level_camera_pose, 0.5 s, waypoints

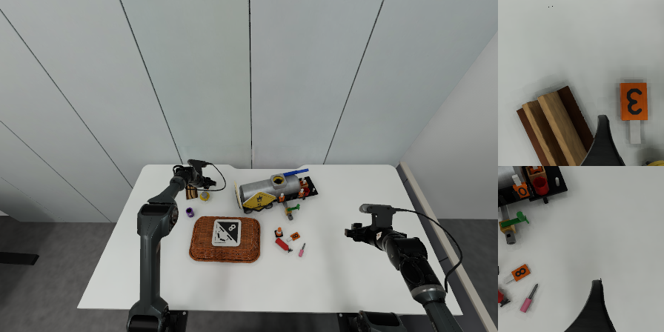R 356 699 308, 5 79 62, 100 0 -8, 60. L -241 908 632, 7 91 40, 98 0 -18, 48. Camera 955, -1 77 63, 100 2 0
R589675327505579562600500492060 L440727408507591540598500482048

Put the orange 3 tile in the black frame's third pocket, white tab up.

R589675327506579561600500491060 L442735412507591541598501481047
